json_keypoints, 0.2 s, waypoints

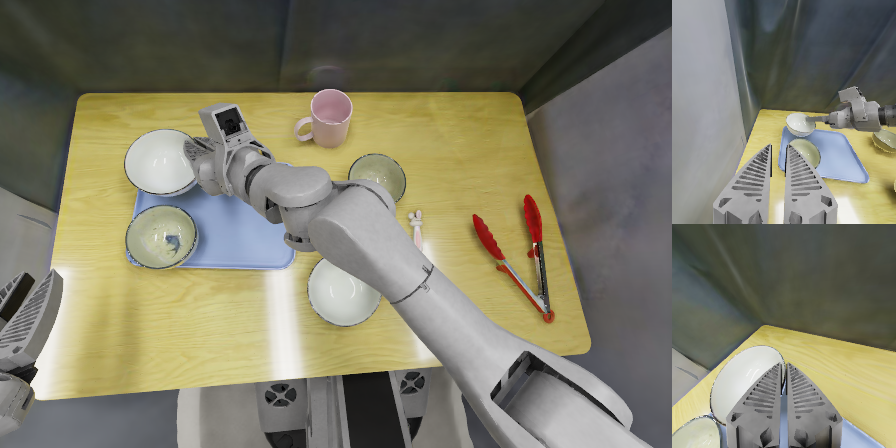R 590 296 80, 59 59 -56, 55 -80 -26, 8. L 331 425 200, 86 1 -51, 4 -100 3, 25. Camera 262 101 619, 29 -10 -95, -7 -99 8
{"right": {"points": [519.0, 225.7, 146.9, 582.0, 307.2, 83.7, 597.3, 285.1, 76.6]}, "left": {"points": [227.2, 423.7, 260.7, 331.3, 403.0, 200.5, 329.7, 447.8, 199.0]}}

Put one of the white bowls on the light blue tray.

{"right": {"points": [518.6, 226.7, 145.6, 583.4, 305.0, 81.2, 594.4, 289.1, 76.0]}, "left": {"points": [227.2, 423.9, 260.8, 331.4, 402.6, 200.6, 329.8, 448.3, 199.0]}}
